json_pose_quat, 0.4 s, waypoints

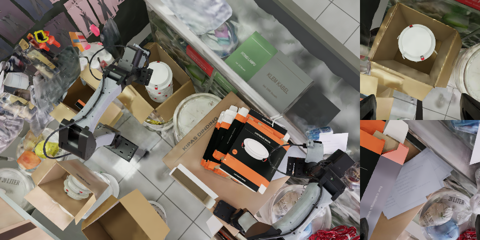R 306 -378 178, 27 4 -96, 43 -90 8, 98. L 304 346 139, 43 8 -90, 16 -99 -1, 78. Camera 53 2 1219, 15 9 -98, 52 -85 0
{"right": {"position": [0.306, -0.378, 0.178], "rotation": [0.012, 0.965, 0.224, 0.138], "gripper": 0.098}, "left": {"position": [0.304, 0.346, 0.139], "rotation": [0.023, -0.972, -0.076, -0.221], "gripper": 0.078}}

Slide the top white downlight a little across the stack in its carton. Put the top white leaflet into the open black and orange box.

{"right": {"position": [0.338, -0.394, 0.110], "rotation": [0.043, 0.903, 0.415, 0.100]}, "left": {"position": [0.357, 0.350, 0.018], "rotation": [0.057, -0.946, -0.186, -0.261], "gripper": 0.063}}
